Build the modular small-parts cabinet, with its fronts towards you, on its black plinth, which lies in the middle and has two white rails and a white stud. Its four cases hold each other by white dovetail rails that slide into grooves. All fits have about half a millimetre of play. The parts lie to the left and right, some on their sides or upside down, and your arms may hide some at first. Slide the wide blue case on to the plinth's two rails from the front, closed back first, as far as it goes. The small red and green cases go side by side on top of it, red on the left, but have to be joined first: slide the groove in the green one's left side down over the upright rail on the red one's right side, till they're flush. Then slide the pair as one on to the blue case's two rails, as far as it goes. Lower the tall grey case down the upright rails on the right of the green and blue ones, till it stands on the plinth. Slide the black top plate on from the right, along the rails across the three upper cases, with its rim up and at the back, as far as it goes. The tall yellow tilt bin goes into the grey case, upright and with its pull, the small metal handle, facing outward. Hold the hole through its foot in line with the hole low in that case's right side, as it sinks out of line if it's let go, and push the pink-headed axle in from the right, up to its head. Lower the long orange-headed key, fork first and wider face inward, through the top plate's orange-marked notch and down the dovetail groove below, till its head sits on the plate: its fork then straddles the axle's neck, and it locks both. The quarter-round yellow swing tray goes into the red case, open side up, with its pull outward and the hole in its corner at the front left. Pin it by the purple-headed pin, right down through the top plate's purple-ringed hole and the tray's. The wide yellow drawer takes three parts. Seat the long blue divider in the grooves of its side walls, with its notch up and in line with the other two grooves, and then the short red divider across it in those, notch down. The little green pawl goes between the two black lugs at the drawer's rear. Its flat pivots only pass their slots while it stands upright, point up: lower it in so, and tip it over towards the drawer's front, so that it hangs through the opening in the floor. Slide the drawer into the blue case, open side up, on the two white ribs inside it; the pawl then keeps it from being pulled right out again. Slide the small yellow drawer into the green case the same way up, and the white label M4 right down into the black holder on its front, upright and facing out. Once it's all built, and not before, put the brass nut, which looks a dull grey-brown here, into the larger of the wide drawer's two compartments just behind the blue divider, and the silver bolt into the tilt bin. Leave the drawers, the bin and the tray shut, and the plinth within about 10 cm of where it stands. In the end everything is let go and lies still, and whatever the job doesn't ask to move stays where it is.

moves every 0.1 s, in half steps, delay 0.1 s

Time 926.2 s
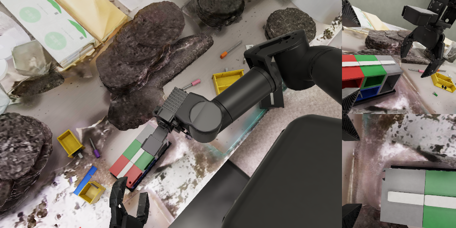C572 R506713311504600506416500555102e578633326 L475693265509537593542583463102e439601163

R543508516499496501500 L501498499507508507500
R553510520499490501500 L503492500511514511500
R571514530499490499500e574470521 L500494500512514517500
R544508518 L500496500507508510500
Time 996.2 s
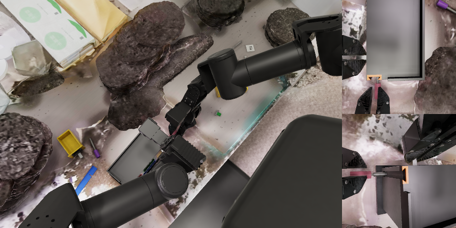C572 R501728305469587461422501563014e596626331 L497717287480597516563500578008e451619227

R491500486
R493500487
R493500487
R493500487
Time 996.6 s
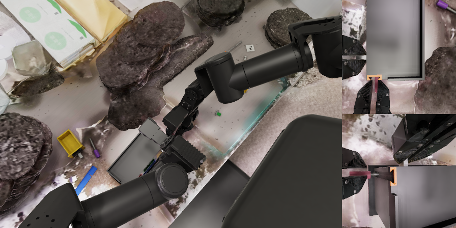C572 R500728303469587462422500563014e595627330 L497717287480597516563500578008e451619227

R491500486
R491502486
R494500492
R499500496
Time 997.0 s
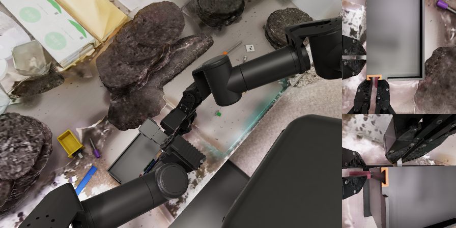C572 R498728301469587462422500563014e594628330 L497717287480597516563500578008e451619227

hold
hold
R500500497497500500514 L500500500500500500515
R500500497497500500514 L500500500500500500515
R501502504501500499511 L500500500500500500512
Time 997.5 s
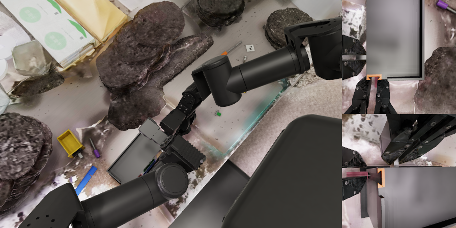C572 R498728300469586460422501562023e593628330 L496717287480597516563500578017e451619227

R503504508501502499505 L500500500500500500505
R503504508
R506504508
R503504508
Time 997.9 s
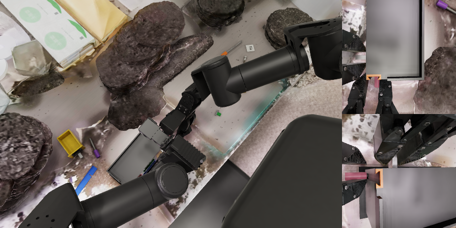C572 R498728300469586460422501562027e594628330 L496717287480597516563500578021e451619227

R504504510
R506496511 L501492499
R509490514 L503484497
R515474522 L508466494
R519464532 L513452493
R512476531 L511466497
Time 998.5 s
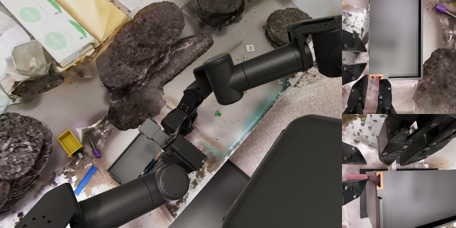C572 R500723301469586459422501562027e595626331 L497711285480597515562501578021e450618227

R506494520 L506488500
R504502513
R504504513
R504504513
R504504513
R504504513
R504504513
R503502511
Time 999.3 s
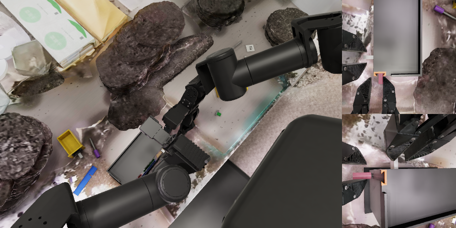C572 R500722302469586460422501562027e597625332 L498710286480597516563500578021e450617227

R503502508
R503500506
hold
hold
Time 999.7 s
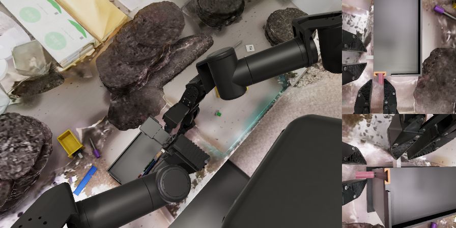C572 R500722304469586460422501563027e597625332 L498710286480597516563500578021e450616227

hold
hold
R503500506501500499525 L499498499500500500526
R506498511503500497525 L500498497503502500526
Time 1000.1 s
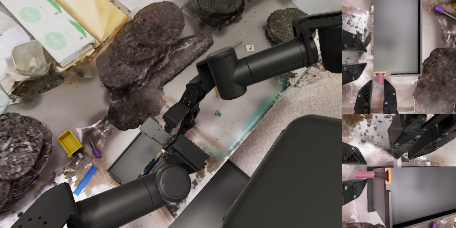C572 R501722304469587461422501563034e597624332 L498710285480597516563500578028e449616227

R519496535508500491526 L500498497504502499540
R533492555514502486514 L501498496504502499532
R523494542510502490508 L500500497501500499521
R523494539510502490500 L501500496500500500534e499488507
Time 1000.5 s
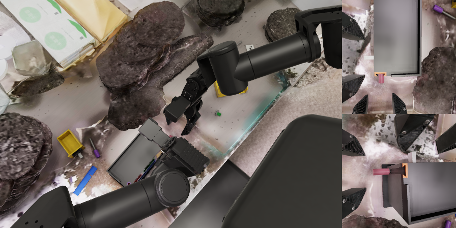C572 R505721312475591467423502564059e598621334 L498709285481596518563498577070e448616226

R535498550513502487500 L500500497503502500528e497488509
R538494562514502486500 L501498499503504500520
R538496562514502483500 L500496492507502498517
R536496560515504484500 L501492487513504496511
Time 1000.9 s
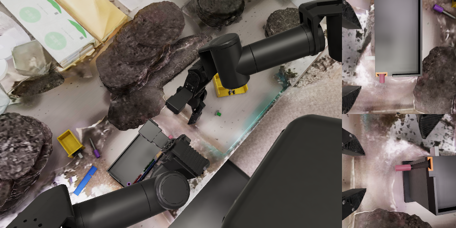C572 R513720324485596476425505566059e598618336 L498708285482596522564494577100e447614225

R536498560514504486500 L503492480513506496508
R539500560514502486500 L501488479517506494500
R539502566515502484500 L504486476521506493500
R541502564515504484500 L502486472521506493500
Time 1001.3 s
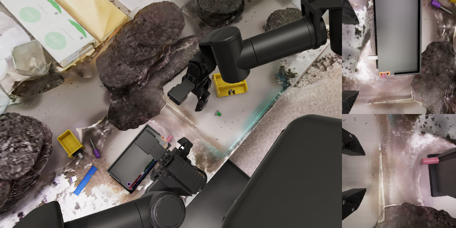C572 R520719337495599487427505568059e598615338 L498705282487592536566481572108e443614217

R539502563515504484500 L504486470521508493500
R539502563515504484500 L504488470521508493500
R539502563515504484500 L504488470521508493500
R539502563515504484500 L502488469521508493500
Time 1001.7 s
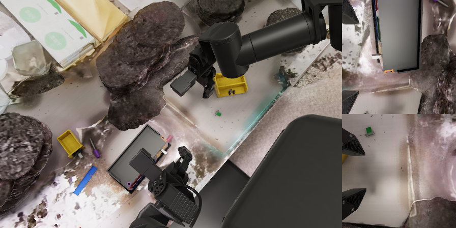C572 R528719350506600498430506571059e597613339 L499701278494585553569466563108e439613205

R538502562517502486500e496504499 L502488469520506491500
R538502562517502486500e496504499 L502488469518506493500
R540508556514504486500 L504488470520506494500
R541510559514504486500 L504488470521506493500
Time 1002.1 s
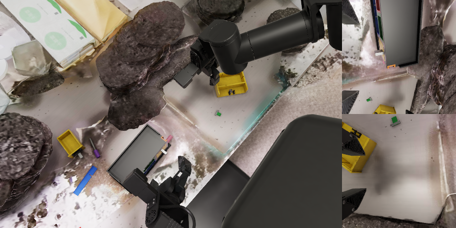C572 R536720363516598510432504573059e595613339 L499696274501575566570452553108e437612192

R538510562515504484500 L504490470521508493500e502496429
R539514560517504486500 L501490470520506494500e505496432
R538518559515502487500 L500492469520506494500
R538518556514502486500 L500492472518506493500
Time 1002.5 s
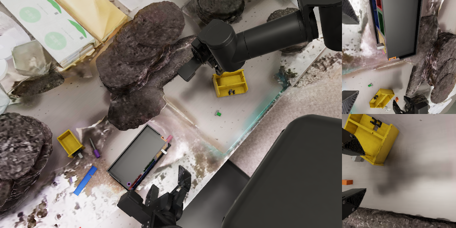C572 R544722376526594520434503575059e592614339 L501692269509562578570440539108e438611181

R523512536508502491500 L497500477510502496500
R516512527507502493500 L500500483508502497500
R517512528507500493500 L503496486511504497500
R516514524507500493500 L498498484508504497500
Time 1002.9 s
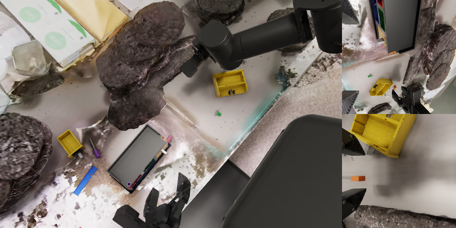C572 R548724383532591525435502576059e589616339 L500690266513554583569434532108e439610175

R515512522507500496500 L501500487507502498500
R510510515506500497500 L500500489506502500500
R513508513 L503502489504502499500
R510510510503500494500 L500500492504502499500
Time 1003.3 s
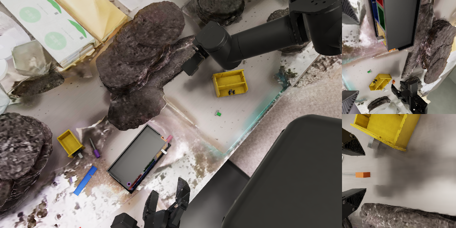C572 R550725387534590528436500577059e588617338 L500689265515550586568432527108e439610172

R510510510 L501500493
R509510508503500497500 L500502492503502500500
R511506511 L501500493504502499500
R507506504 L500504494
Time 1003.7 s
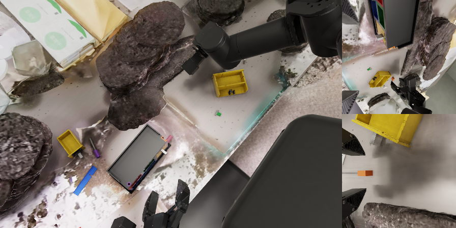C572 R552726390536588530436500577059e586618338 L501689264516547587568431524108e439610171

R504506499 L500504494
R501504496 L501504496
R501504496 L501504496
R500504497 L500504497
R500504497
R500504497
R503504497
R503504497
R503502497
